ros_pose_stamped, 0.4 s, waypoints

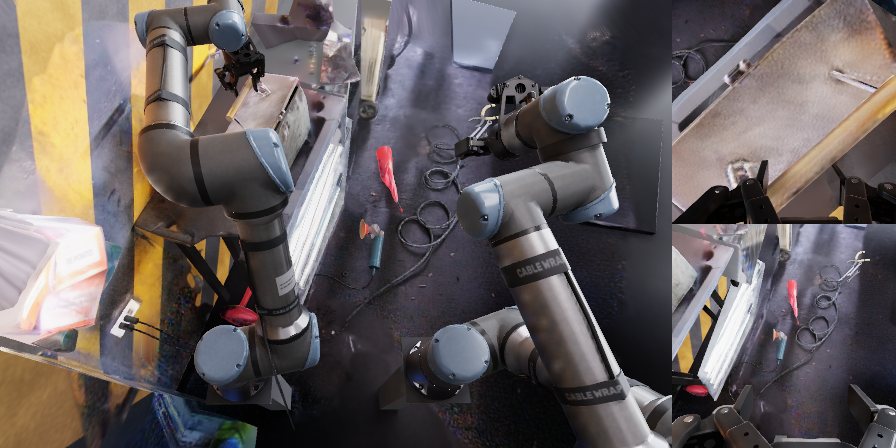R 377 -305 1285, 47 1 -88, 2 -100 0, 88. L 727 271 1149, -1 1 -100, -52 85 1, 57. Camera -149 22 1900, 50 -2 -87, 0 -100 1
right_pose: {position: {x: 0.3769, y: -0.3049, z: 1.2846}, orientation: {x: -0.970, y: -0.009, z: -0.241, w: 0.001}}
right_gripper: {position: 0.0876}
left_pose: {position: {x: 0.7272, y: 0.2707, z: 1.1489}, orientation: {x: 0.272, y: -0.962, z: -0.004, w: 0.002}}
left_gripper: {position: 0.0572}

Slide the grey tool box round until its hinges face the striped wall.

left_pose: {position: {x: 0.7202, y: 0.2664, z: 1.1482}, orientation: {x: 0.294, y: -0.956, z: 0.001, w: 0.005}}
left_gripper: {position: 0.0129}
